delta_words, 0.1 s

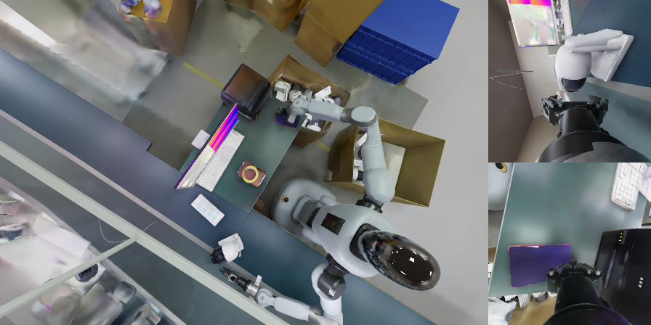R 229 1518 452, -33 94 12, -89 -35 30, 0. L -140 1378 -541, -86 24 45, 14 96 -26, 101. Camera 1528, 0 100 8, 100 0 0

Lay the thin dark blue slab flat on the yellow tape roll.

R right 34 down 2 near 13 tipaway 0 L right 0 tipaway 0 open 1
